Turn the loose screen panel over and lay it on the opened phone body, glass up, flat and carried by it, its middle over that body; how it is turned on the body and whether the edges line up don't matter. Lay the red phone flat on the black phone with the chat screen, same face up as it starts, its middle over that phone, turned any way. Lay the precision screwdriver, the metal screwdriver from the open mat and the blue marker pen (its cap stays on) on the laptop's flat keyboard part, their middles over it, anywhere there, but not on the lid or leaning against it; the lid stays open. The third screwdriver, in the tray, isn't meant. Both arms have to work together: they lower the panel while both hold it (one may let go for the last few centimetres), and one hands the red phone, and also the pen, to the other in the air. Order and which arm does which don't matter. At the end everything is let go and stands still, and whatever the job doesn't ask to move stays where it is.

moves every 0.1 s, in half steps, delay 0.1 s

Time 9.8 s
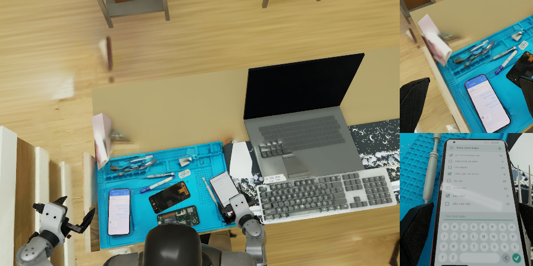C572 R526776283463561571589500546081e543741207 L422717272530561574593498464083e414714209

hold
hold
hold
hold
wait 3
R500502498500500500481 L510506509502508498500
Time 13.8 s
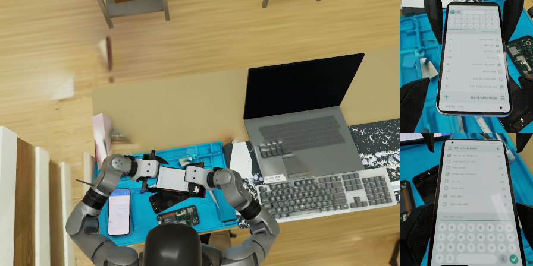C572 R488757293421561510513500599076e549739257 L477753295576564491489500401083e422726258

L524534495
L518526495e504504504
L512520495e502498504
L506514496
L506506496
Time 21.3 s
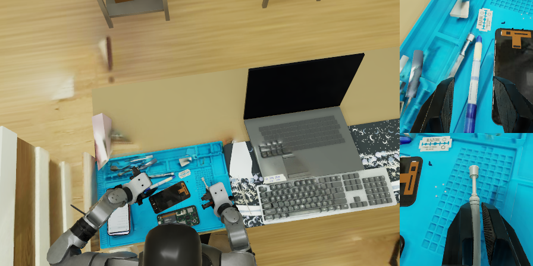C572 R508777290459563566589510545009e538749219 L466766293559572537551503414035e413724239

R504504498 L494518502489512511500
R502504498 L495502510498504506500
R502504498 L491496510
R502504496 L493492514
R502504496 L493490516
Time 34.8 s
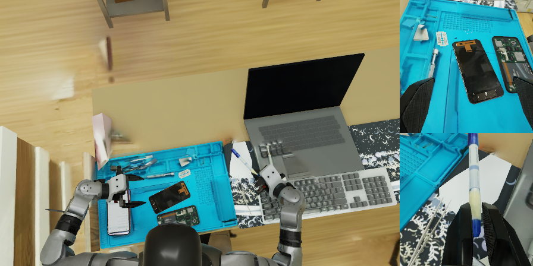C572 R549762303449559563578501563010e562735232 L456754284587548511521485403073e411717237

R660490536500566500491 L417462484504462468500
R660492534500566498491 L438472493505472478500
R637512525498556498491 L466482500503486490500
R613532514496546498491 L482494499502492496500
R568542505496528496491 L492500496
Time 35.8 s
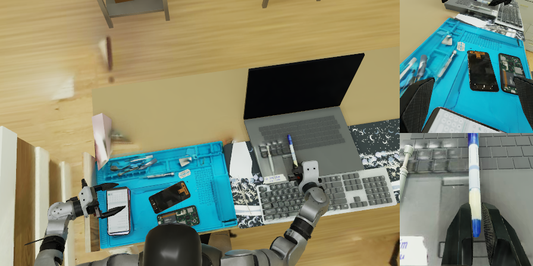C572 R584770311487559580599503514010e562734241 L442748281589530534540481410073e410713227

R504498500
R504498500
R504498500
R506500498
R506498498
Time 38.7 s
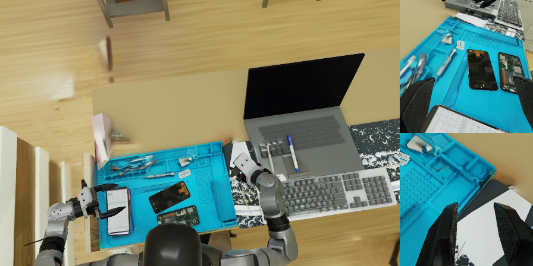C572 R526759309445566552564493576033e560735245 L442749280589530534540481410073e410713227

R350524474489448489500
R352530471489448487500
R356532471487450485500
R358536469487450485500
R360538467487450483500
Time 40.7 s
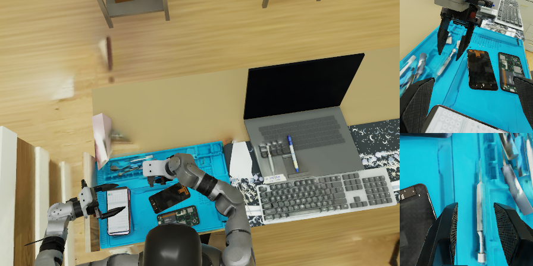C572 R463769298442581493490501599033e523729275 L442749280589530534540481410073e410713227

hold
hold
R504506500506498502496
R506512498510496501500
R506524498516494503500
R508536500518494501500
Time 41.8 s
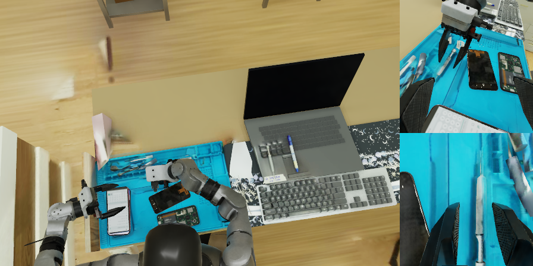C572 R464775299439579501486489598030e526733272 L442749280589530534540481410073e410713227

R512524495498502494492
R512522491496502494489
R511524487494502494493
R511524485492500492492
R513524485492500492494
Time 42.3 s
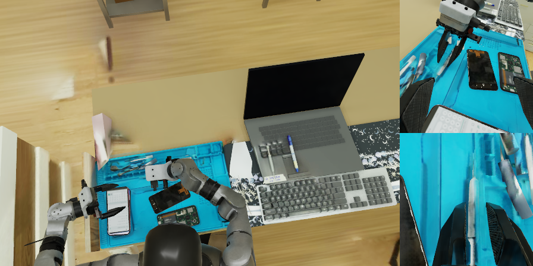C572 R463775301438578504486485598017e525733272 L442749280589530534540481410073e410713227

R513526485490502493500
R513524481490500495500
R513526483490502493486
R513526481490502493486
R515526485492502492492
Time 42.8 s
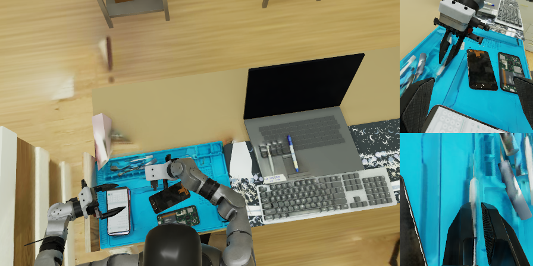C572 R463775301438578503486485598009e525733272 L442749280589530534540481410073e410713227

R513526485492502492492
R513526485492502492492
R515526485492502492492
R515526485492502492492
R513526485492502492492
R513526485492502492492
R513526485492502492492
R515520485492502492514
R513514485492502492505
R513508485492502494500
R511502489494504496500
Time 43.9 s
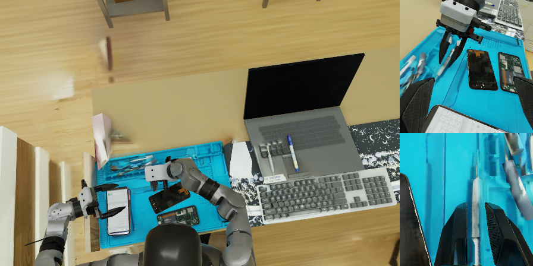C572 R463775300439579501485487598015e525733272 L442749280589530534540481410073e410713227

R509504488494502496500
R503500484
R501504482
R503506482
R503506488
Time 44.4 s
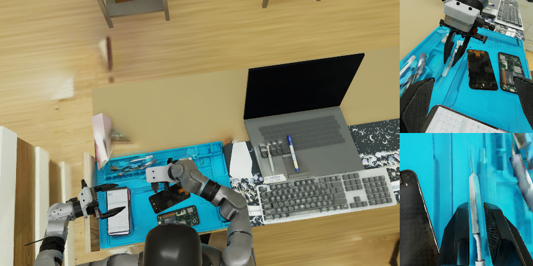C572 R465775298440580500486489598014e526733272 L442749280589530534540481410073e410713227

R504504492
R502504494
R502506496
R502506496
R502506496
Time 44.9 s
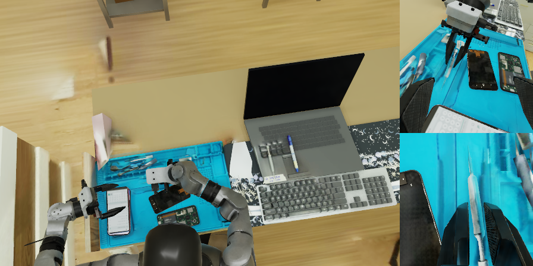C572 R465775297441580500486489598014e527734271 L442749280589530534540481410073e410713227

R502504496
R502502496
hold
hold
hold
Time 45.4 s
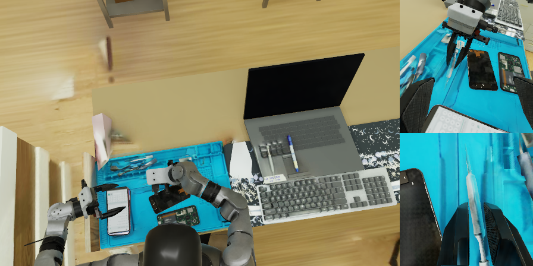C572 R465776296441581500486490599014e527734271 L442749280589530534540481410073e410713227

hold
R500504500500494500500
R500508500500488500500
R500510500500490500500
R500510500
R502510500
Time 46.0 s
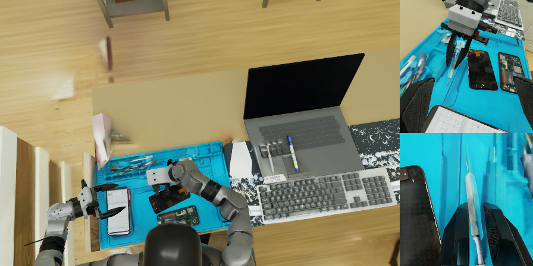C572 R465777296440580497482490598014e527733271 L442749280589530533540481410073e410713227

R504510500
R504510500500502496486
R504510500500502496486
R506510502500502496489
R506510500498502496489
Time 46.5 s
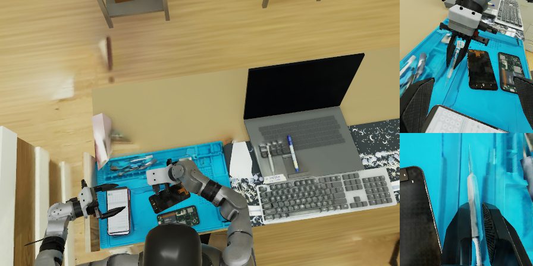C572 R465777297440580497481489598011e527733271 L442749280589530533540481410073e410713227

R506510500498502496489
R506510500
R506510502
R506510502
R506510502
R506510500
R506510500
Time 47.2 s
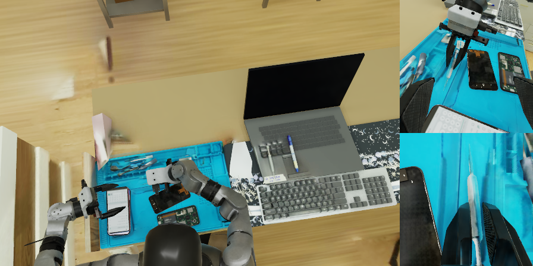C572 R464777297440580497481489597011e527733272 L442749280589530533540481410073e410713227

R506498500
R508484500
R526456503498510498490
R543430510500518502490
R583436518500536506490
R617460520498552506490
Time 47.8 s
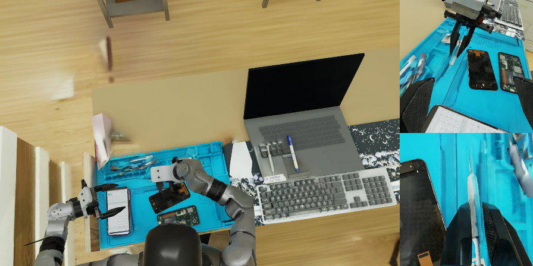C572 R471770298441581501489490599011e533732271 L442749280589530533540481410073e410713227

R644476529498562506490
R640470533500564506490
R640470539500564506490
R644472539500564506490
R650474540502566506490 L504502500498500502500
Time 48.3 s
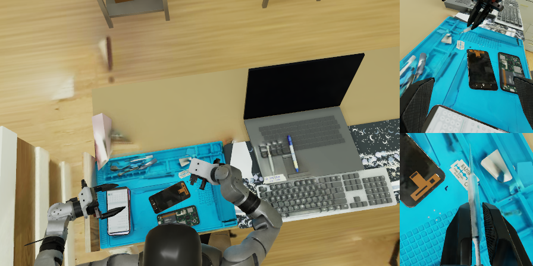C572 R502767302446581524535495594011e552734260 L442749280589530533540481410073e410712227

R652472540502566506490 L508504500498500504500
R654472542504566504490 L518512499499500510500
R658476542502568504490 L528518497499502514500
R662480538500568504490 L540526496499502522500
R666482536498568504490 L548532496497502526500
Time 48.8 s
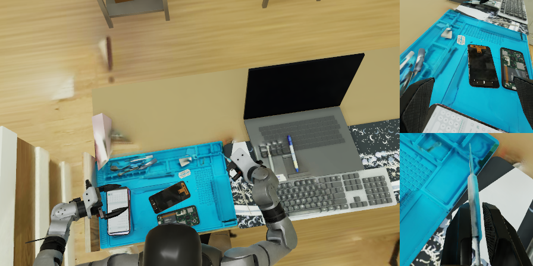C572 R534764309461580546575497567011e560732250 L444751280587537534542483411073e409710227

R670484533498568502490 L558540495498502532500
R666486530498568502490 L562544495496502534500
R650498526500560502490 L566548491496502536500
R639514521498554500490 L566548489494502536500
R591532509498534498490 L559548485494502536500
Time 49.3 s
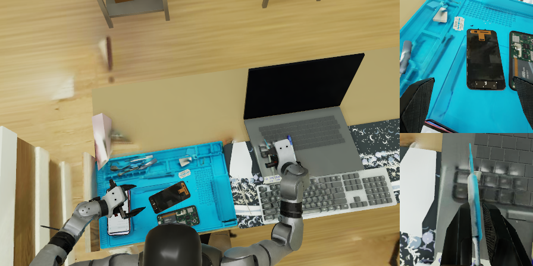C572 R566762317483580558597502526011e563729251 L457759281576557533545492411073e409707230

R550540501498518496490 L555550483492500534500
R522532499500506496490 L543544482491500528500
R514522499 L535540480491502526500
R514510497 L521530483495502520500
R512504497 L515520487497502514500
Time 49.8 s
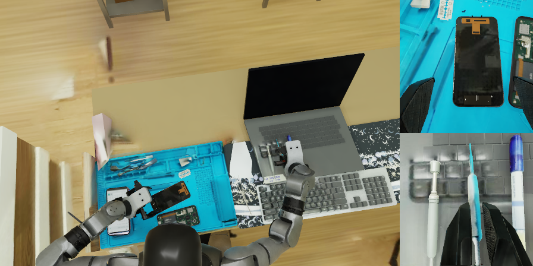C572 R573769318489580558599503515011e561729253 L467766280562572530546498411073e410715235

R512500497 L507512490496502508500
R510498497 L506504494
R510498497 L506502496
R510498497 L506500496
R508498500 L506498498
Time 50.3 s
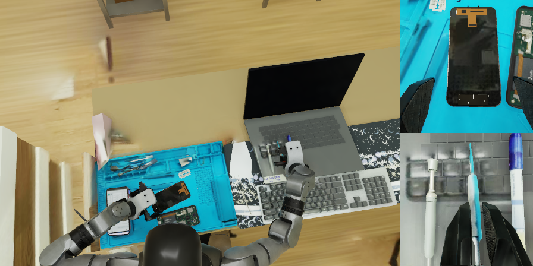C572 R573770318489580558599502515011e561729253 L468768279558576529545499411073e411717236

R506498500 L506498498
R504498500 L504498498
hold
hold
hold
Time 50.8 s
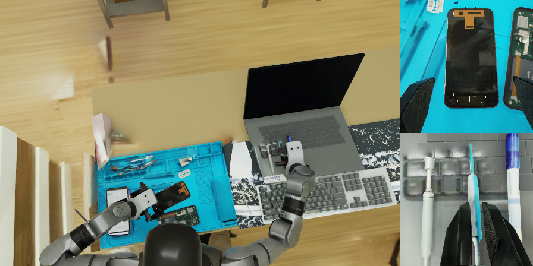C572 R574770317490581558599502514011e561729253 L469768278559576528545499410073e411718236

hold
R500498500500500498520 L500506500502500500462
R500498500500500500520 L500512502502500500462
R500498500500500500515 L500524502500498498475
L498534502500498500494
R500492498 L498536500
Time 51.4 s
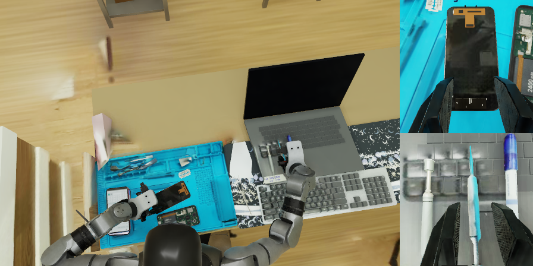C572 R574769318491580559599501514029e561729253 L469770278559575529545499411036e411720236

R500484498 L498536500
R498466500 L498528500
R496454502 L498520498
R494458502 L496510500
R490470503 L496506502
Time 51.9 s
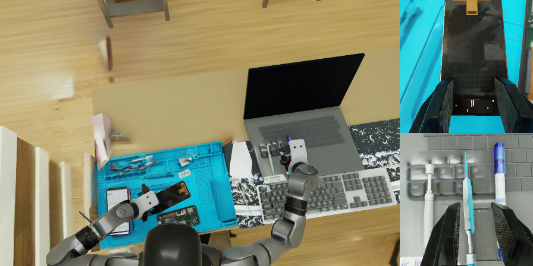C572 R576763317493581558599499513029e563727253 L469776279559575530545500411036e412723236

R490484501 L490506508
R492492502 L487506517
R494498502 L485506521
R494498502 L483506523
R494500502 L485506517
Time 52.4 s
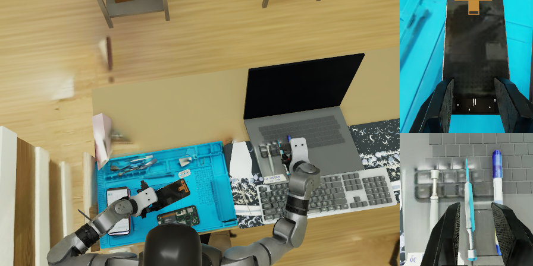C572 R575761317492581558599500513029e563726253 L468776282560574529544500410036e413724237

R496498502 L487506511
R496498502 L490502503
L492498498
L498478492498498502539
L501458488498498502539
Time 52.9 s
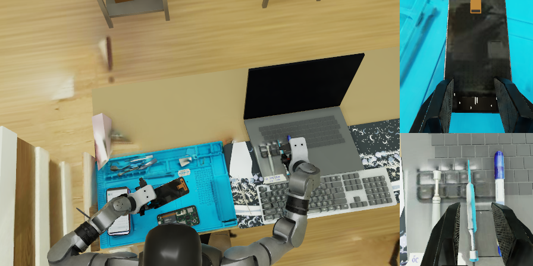C572 R575760318491581558599501514029e563725253 L467776283559575529544500410042e413723237

L507454490500500498525
L508460492500500498506
L506478496
L502488498
hold
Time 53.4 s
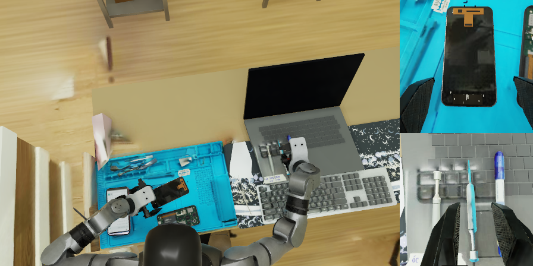C572 R574760318491581559599501514029e563725253 L467769281559575529544500410074e411719237

hold
hold
hold
hold
hold
L498508502
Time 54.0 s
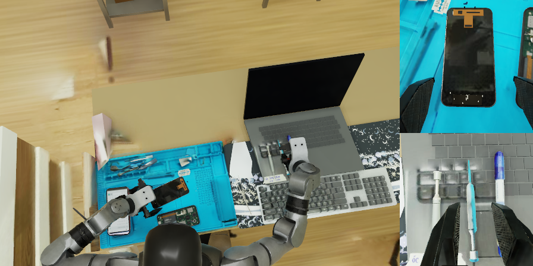C572 R574760318491581559599501514029e563725253 L467768281559575529545500411074e411719237

L498514504
L496530504
L496540502500504500500
L496546502
L498548500
L498538498
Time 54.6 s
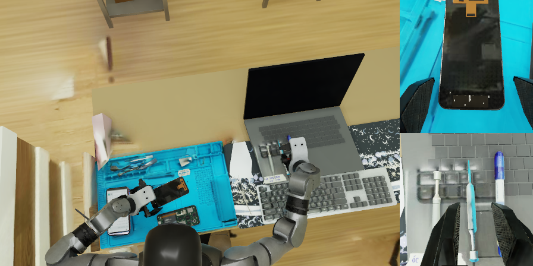C572 R574760318491581559599501514029e563725253 L467775282560575529544499410074e412723237

L498528498
L496522494
L493520490494500504500
L493520486492500506500
L493518486492500504500
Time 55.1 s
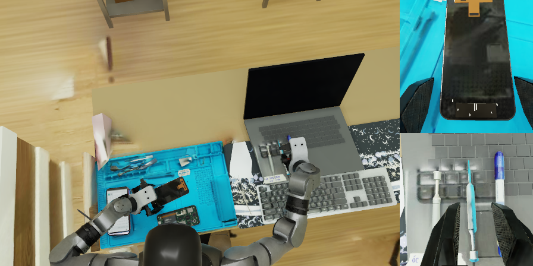C572 R574760318491581559599501514029e563725253 L468777284561573531543502410074e413725237

L491518486492498504500
L491518486492498504500
L491518486492498504500
L491520486492498506500
L491520486492498506486
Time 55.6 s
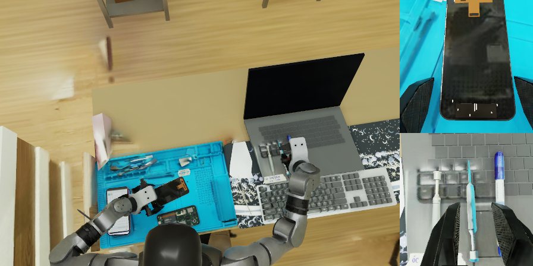C572 R574760318491581559599501514029e563725253 L468777284561573531543502410074e413725237

L491520486492500504486
L491520486492500504491
L491520486492500504494
L491520486492498506494
L491520486492498506494
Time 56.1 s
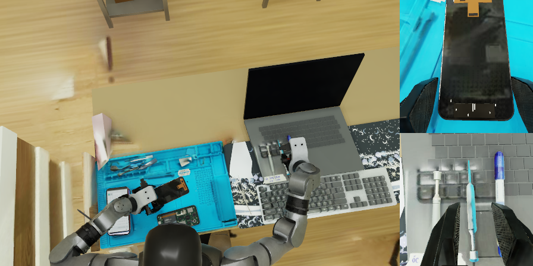C572 R574760318491581559599501514029e563725253 L468777284562572531543502410066e413725237

L491520486492498506504
L491520486492498504500
L491520486492498504500
L491520486492498504500
L491520486490500505514
L491518486488500505500
L491520484488500505500
L493520480488500503492
L493520482490498505482
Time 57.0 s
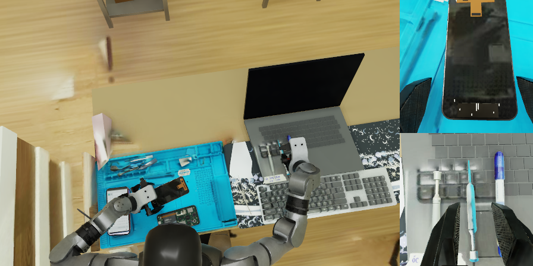C572 R574760318491581559599501514029e563725253 L468777284561573531543502410077e413725237

L491522484490498505485
L493522484490498505493
L493520484490500505494
L493518484490500505494
L493518484490500505494
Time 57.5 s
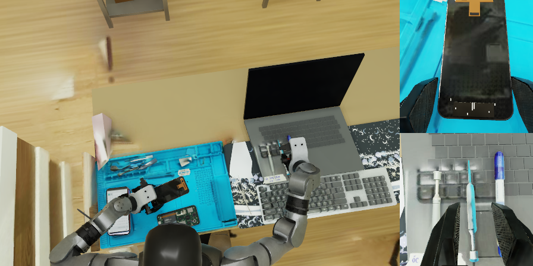C572 R574760318491581559599501514029e563725253 L468777284561573531543502410066e413726237

L493518486492498504504
L493518486492498504500
L493518486492498502500
L493518486490498505500
L493516486492498504514
L493516484492498504500
L491516486494498504496
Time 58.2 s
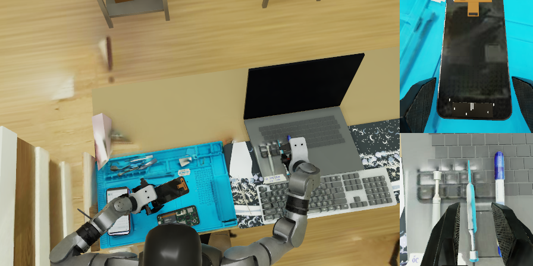C572 R574760318491581559599501514029e563725253 L468777284562573530543501410073e413726237

L489516489494498504491
L489518487492498504487
L491518486492500504491
L491518486492500504494
L491518486492500504494
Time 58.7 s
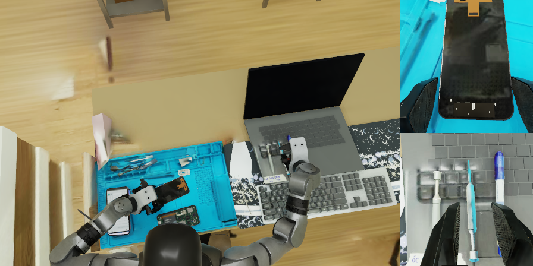C572 R574760318491581559599501514029e563725253 L468777284562572531543502410066e413725237

L491518486492500504494
L491518486492500504504
L491518486492498504500
L491518486492498504500
L491518486492498504500
L491518486492498504500
R492498496504496506500 L491508486492498504506
R482494495507492512500 L491496486492498504500
R460484492518482529500 L495466490492496498500
R440476493524474543500 L506436498493494488500
R425470490531468553500 L531416512498490460500
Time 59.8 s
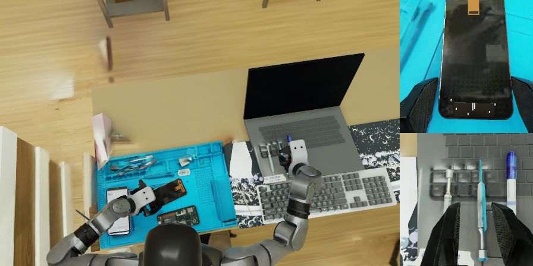C572 R571760316479576561597510521029e564727251 L466775282559575528545498411066e413724236

R417462490535466556500 L551410523501484438500
R415460486535468558500 L556420529502480428500
R415458486535468560500 L550426534502478428500
R413458482531470562500 L548432534502478428500
R413460480527472563500 L546434532502476428500
